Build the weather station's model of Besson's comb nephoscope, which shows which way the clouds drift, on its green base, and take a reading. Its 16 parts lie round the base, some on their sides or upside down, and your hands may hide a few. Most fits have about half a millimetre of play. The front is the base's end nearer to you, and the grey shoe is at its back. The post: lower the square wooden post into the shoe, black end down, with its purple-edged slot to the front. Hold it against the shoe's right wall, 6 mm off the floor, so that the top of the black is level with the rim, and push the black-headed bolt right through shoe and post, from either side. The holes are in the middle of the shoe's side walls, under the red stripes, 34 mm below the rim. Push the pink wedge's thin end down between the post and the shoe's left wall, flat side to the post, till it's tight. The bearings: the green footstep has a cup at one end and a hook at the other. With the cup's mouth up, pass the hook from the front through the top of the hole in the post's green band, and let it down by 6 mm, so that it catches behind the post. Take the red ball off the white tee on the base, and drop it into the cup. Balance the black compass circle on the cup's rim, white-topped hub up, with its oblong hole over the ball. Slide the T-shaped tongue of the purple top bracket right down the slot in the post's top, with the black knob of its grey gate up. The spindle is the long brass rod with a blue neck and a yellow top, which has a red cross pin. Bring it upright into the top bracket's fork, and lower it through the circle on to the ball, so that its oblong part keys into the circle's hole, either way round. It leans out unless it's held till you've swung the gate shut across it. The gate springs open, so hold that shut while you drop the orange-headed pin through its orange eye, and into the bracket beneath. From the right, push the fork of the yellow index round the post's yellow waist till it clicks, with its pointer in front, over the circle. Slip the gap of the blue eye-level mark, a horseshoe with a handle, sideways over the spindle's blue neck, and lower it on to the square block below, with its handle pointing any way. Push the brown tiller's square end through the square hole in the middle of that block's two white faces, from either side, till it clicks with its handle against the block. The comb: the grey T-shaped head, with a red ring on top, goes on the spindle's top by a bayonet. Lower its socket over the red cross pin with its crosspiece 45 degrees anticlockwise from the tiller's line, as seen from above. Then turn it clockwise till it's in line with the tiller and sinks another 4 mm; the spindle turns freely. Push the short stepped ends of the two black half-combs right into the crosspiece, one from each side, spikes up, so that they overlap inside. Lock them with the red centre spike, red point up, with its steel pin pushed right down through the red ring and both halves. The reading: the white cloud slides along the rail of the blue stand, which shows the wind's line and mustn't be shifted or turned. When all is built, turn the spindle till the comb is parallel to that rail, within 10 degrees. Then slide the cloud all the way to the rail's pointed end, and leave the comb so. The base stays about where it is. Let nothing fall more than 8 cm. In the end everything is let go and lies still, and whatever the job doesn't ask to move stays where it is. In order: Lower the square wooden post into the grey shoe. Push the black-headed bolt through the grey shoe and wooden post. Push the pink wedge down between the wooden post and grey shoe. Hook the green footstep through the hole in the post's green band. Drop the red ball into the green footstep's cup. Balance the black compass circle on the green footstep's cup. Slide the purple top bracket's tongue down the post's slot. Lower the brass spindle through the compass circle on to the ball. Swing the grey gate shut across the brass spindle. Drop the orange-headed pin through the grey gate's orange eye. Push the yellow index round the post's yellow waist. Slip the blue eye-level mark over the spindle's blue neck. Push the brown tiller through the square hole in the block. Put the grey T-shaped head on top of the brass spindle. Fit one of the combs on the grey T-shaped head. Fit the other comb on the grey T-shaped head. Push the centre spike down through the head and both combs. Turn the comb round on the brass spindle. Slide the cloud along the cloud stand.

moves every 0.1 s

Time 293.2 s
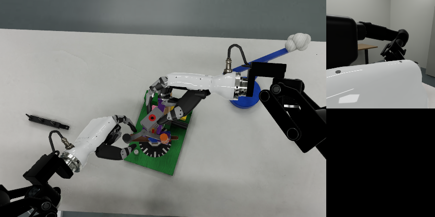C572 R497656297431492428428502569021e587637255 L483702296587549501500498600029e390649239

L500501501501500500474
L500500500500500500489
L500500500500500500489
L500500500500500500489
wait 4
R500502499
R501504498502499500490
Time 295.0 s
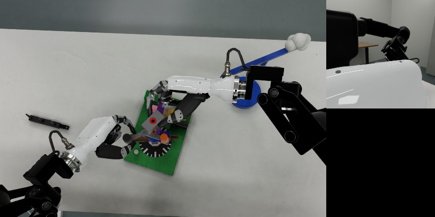C572 R497660297432493427427500568021e588642255 L483702296587549501500498600017e390649239

Re501505499
R500502500
hold
hold
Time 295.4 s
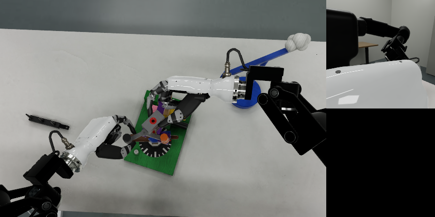C572 R497660297432493427427501568021e588643255 L483702296587549501500498600017e390649239

hold
hold
R500503500
R501507500
R501508500
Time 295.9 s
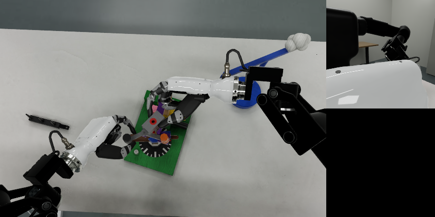C572 R497661297432493427427500568021e588644255 L483702296587549501500498600017e390649239

R500507501
R500506501e500511499
R500505500e501512499
R501506500
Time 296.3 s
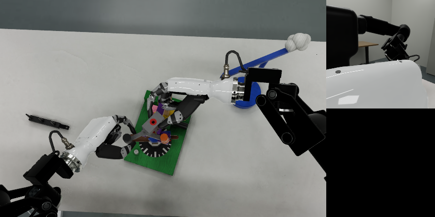C572 R497663297432493427427500568021e588646255 L483702296587549501500498600017e390649239

R500503500
R500502500
R500502500
R501502500
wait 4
R500501500499504500490
R500501500499508500490
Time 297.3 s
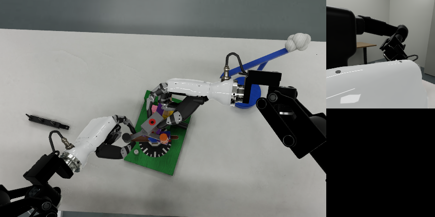C572 R497663297429492430430501571021e589647254 L483702296587549501500498600017e390649239

R502501499500509500490
R503501499500509500490
R503501499499510500490
R503501499499511500490
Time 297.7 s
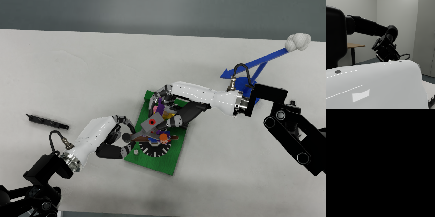C572 R497663297420492441441500581021e597647249 L483702296587549501500498600017e390649239

R503501499500511500490
R502501499500510500490
R502501499499510500490
R502501499499510500490
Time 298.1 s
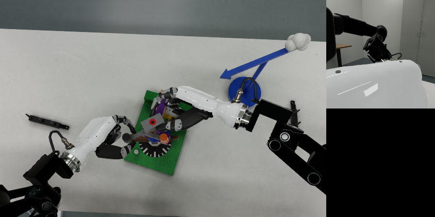C572 R498663297412492454454500589021e602648245 L483702296587549501500498600017e390649239

R502501499499510500490
R502501499499511500490
R501501499499511500490
R501501499499510500490
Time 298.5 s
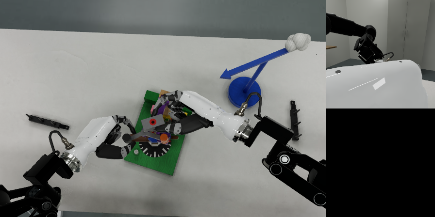C572 R498663297405492469469500595021e605648241 L483702296587549501500498600017e390649239

R501501499499510500490
R501501499500510500490
R501501498500510500490
R501502498499511500490
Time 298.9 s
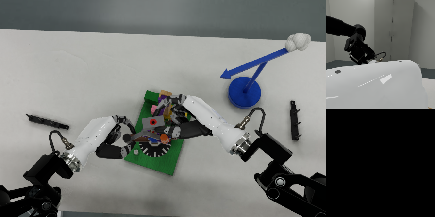C572 R499663296402492484484500599021e606649240 L483702296587549501500498600017e390649239

R501502499499511500490
R500501499499510501490
R499501499499509501490
R499501499499508500490e495512502
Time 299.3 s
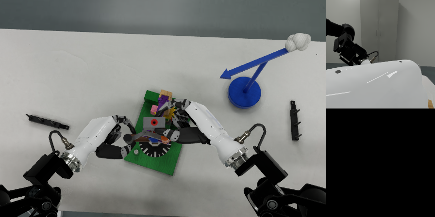C572 R499664296400492499499500600021e605650241 L483702296587549501500498600017e390649239

R499501499499504500490e497514499
R499504499
R499503499
hold
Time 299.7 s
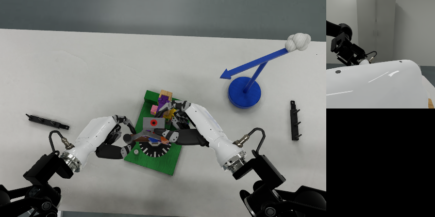C572 R499664296400492501501500600021e605653241 L483702296587549501500498600017e390649239

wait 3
R500501500499499500521 L500500500500500500521
R500501500499499500521 L500500500500500500521
R501501500500500500512 L500500500500500500512
R500497501501500501505 L500500500500500500505
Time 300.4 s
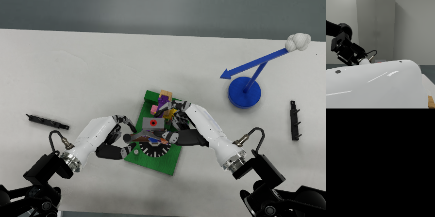C572 R499665296400492501501501600028e605653241 L483702296587549501500498600025e390649239

R500498500
hold
hold
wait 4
R501495500
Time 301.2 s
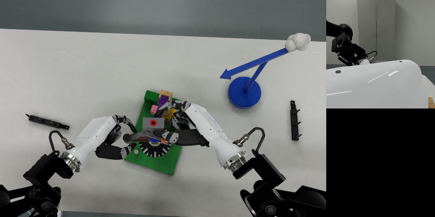C572 R499664296400491500500501600029e605653240 L483702296587549501500498600025e390649239

R502490500
R503485499
R504483499
R511485500501500498500e508494492 Le499506496
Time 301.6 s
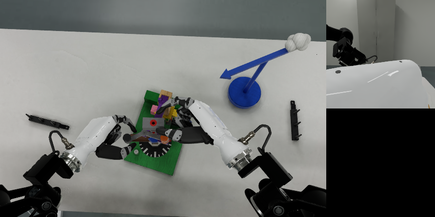C572 R501658296400491500500501600029e607650239 L483702296587549501500498600025e390649239

R517487501e512493487 Le499508495
R531497502500502497500 L500501500500501499500
R541500503500503496500 L500500502500503500500
R553503502500503495500 L499501504500505501500
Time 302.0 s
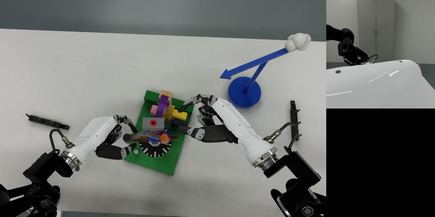C572 R513655295400495501501501600029e614645228 L484703296587549498503498600026e390650238

R559503499501503495500 L499498506501506500500
R563507496500504494500 L499498507500508500500
R562509492500502493500 L500499508500510500500
R560513486501499489500 L501498512501515500500
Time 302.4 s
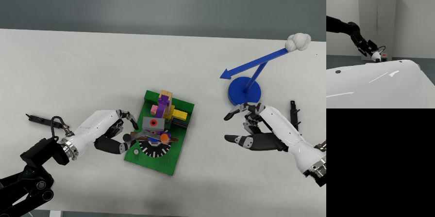C572 R536657291400503500500499600029e621634207 L484703298586549485518499598026e391649239

R558517482502497486500 L502498513501519500500
R546516484501497488500 L503498515501518500500
R534514488500498491500 L504498513500517500500
R526513489500497492500 L504499509500513500500
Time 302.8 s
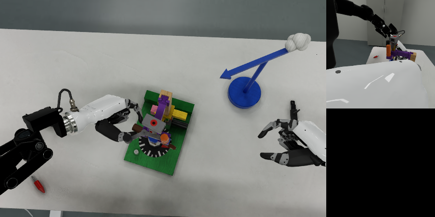C572 R552663283402518494493498600029e620624195 L486702303579550464543498590026e395649246

R525512489500497492500 L504499508500509500500
R535518485499497490500 L504500504500508500500
R545524482498497488500 L503500503500506499500
R548527483498499489500 L502501502499505499500
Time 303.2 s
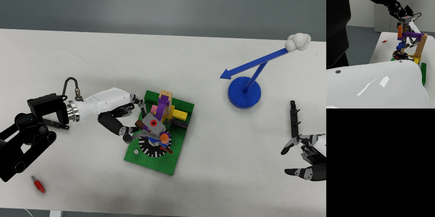C572 R567671276406532488487501599029e618619190 L487702305575550456552498585026e400650250

R544527484497501491500 L501501501499505500500
R534524487497501493500
R525520490498501495500
R512511494
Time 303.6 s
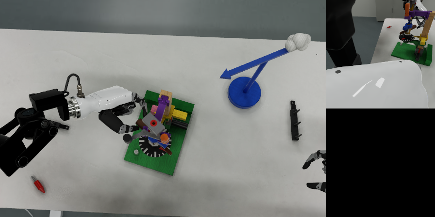C572 R579680271409540487488506599029e616617188 L488702306573550453555498584026e401650252

R503503498
hold
hold
hold
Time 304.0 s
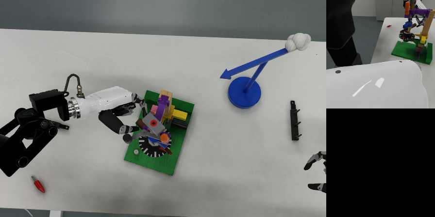C572 R579680270409540487489506599029e616617188 L488702305573550453555498583026e401650251

hold
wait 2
L499495499500500500505
L498490499500500500505
L496485499
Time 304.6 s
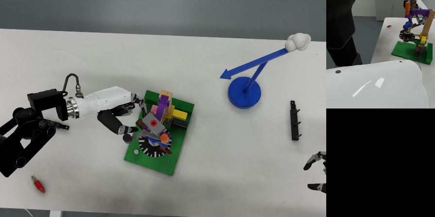C572 R579680270409540487489506599029e616617188 L487701305573549452555499583027e400650251

L495483499
L489484497502499500500
L483485495502498501500
L470492495504495503500
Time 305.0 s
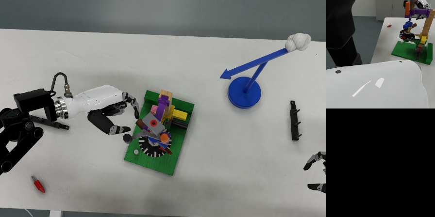C572 R579680270409540487489506599029e616617188 L481694303573551455554497584027e395645246

L459498494506494504500
L449508498506492507500
L445512502506491508500
L444517505506492509500
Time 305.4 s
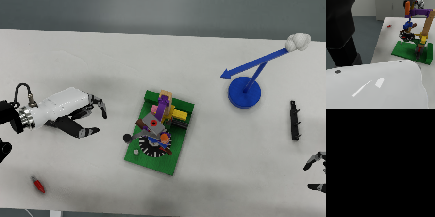C572 R579680270409540487489506599029e616617188 L461697304572562469545493589027e387640236

L445520508505492510500
L446522511504492510500
L447523511503492510500
L448525511502493509500
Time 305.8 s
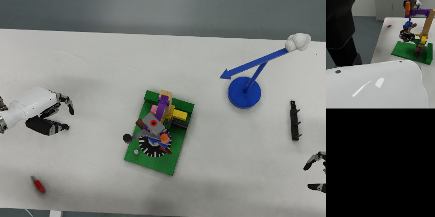C572 R579680270409540487489506599029e616617188 L438706309565573481536492593027e385639232

L449526512502493509500
L450529512501493510500
L452530510500494510500
L456531509500495510500
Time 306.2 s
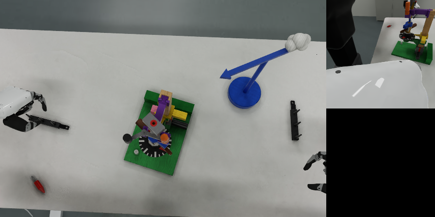C572 R579680270409540487489506599029e616617188 L417718315555583488528495596027e386642234

L459532509499496510500
L468527507499497509500
L476521506499498507500
L488511503499499504500
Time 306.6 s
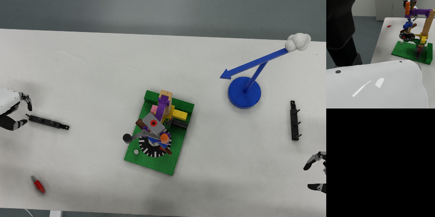C572 R579680270409540487489506599029e616617188 L405727318546588489525499597027e389647237

L497504501
hold
hold
hold
L502505501
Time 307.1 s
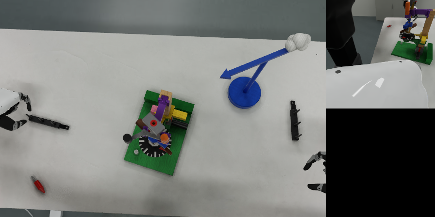C572 R579680270409540487489506599029e616617188 L404728318545589489525499597027e389647238

L503511501
L502514499
L501513499
L501511499
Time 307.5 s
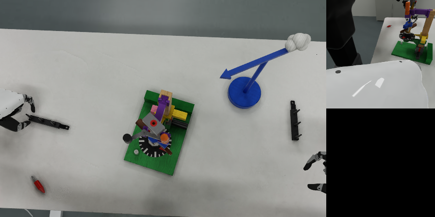C572 R579680270409540487489506599029e616617188 L405733318545589489525499597027e391651239

L502509499
L501508499
L501507499
L500505499
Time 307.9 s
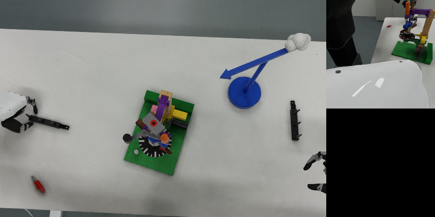C572 R579680270409540487489506599029e616617188 L406736318545589489525499597027e392652240

L500502499
hold
hold
hold
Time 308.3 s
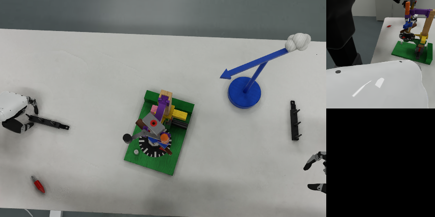C572 R579680270409540487489506599029e616617188 L406736318545589489525499597027e392653240

hold
L499500500500500500469
L499500500500501500469
L500500500500501500491
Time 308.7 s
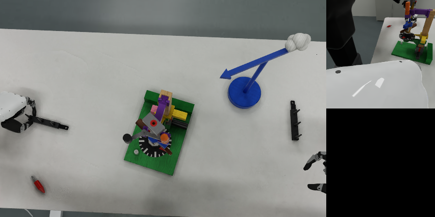C572 R579680270409540487489506599029e616617188 L405736318545589489525499597016e392653240

L501500501500500500491
L501500501500500500491
hold
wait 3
L500494500
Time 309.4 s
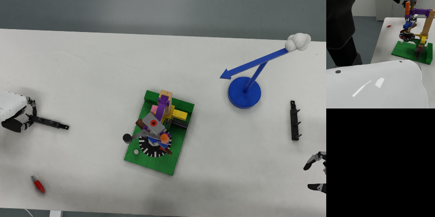C572 R579680270409540487489506599029e616617188 L406736318545589489525500597016e392652240

L499489500
L497484501
L498482501
L504479502501501499491
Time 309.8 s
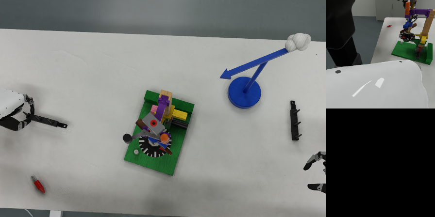C572 R579680270409540487489506599029e616617188 L406730318545589488526500597016e390648239

L510477504501503499491
L522473507500505498491
L533469509500507497491
L541464511500510497491
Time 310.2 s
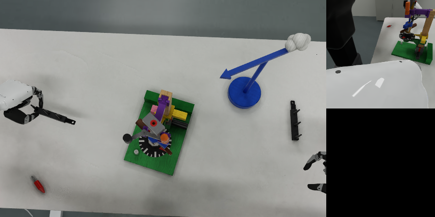C572 R579680270409540487489506599029e616617188 L415721319547587484533500595015e389644239

L543461510500511497491
L545457510501511498491
L544457508501511499491
L543455508501511500491
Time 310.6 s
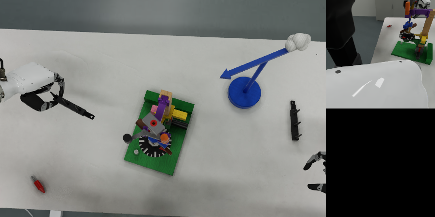C572 R579680270409540487489506599030e616617188 L433704322546586476547500588015e392638244

L542455507502510500491
L542453506503510501491
L541453504502510502491
L541452503503510502491
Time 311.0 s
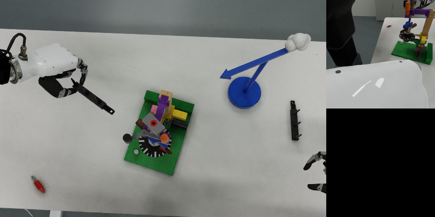C572 R579680270409540487489506599030e616617188 L453684324539587470561500579015e398631250

L540453501504510502491
L535459499503508503491
L531465498503507503491
L523474498503505502491
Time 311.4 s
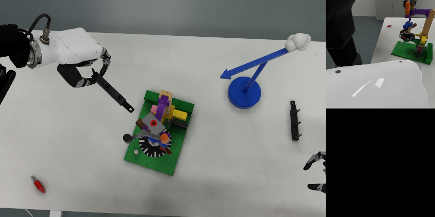C572 R579680270409540487489506599030e616617188 L466668323532590470569499572015e403624254

L517482498502503501491
L513490495
L512495493
L506498495
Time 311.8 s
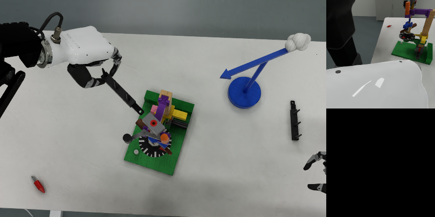C572 R579680270409540487489506599030e616617188 L472665320531590470571499571015e405623255

L501499499
hold
hold
L501496500501500501491
L503494499503500503491
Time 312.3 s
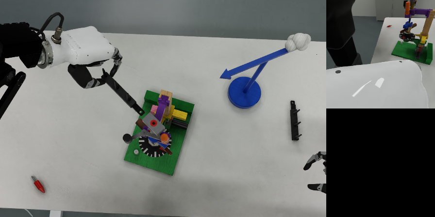C572 R579680270409540487489506599030e616617188 L472664320530591471571499571015e405622255

L504496498503500502491
L503498497
L503499497
L504500496
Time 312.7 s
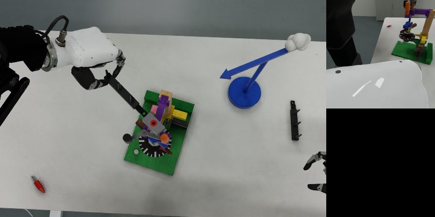C572 R579680270409540487489506599030e616617188 L473663319529592473571499571015e405622254

L504501495
L504501495
L503500497
Le500495499
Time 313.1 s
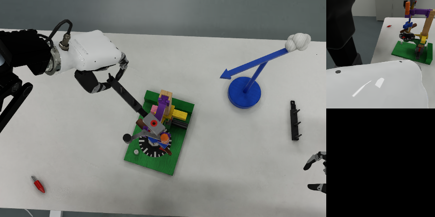C572 R579680270409540487489506599030e616617188 L475663318528592473571499571015e404622254

Le500495499
hold
hold
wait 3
L504500497
